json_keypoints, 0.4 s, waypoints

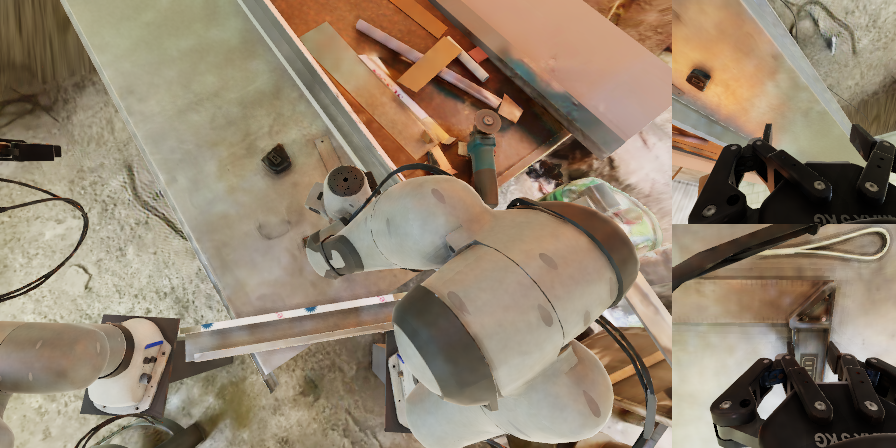R 333 -143 16, 0 0 -100, -90 -43 0, 40. L 352 419 380, 47 -1 -88, 4 100 1, 88. Camera 72 -140 955, 28 2 -96, 5 -100 0
{"right": {"points": [333.0, -142.7, 136.3, 360.2, -130.0, 16.3, 306.0, -155.9, 16.3]}, "left": {"points": [296.0, 419.9, 486.7, 353.9, 472.9, 381.1, 350.0, 365.4, 379.8]}}

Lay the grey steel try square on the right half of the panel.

{"right": {"points": [333.2, -142.5, 134.7, 342.8, -138.0, 14.7, 324.3, -146.9, 14.6]}}
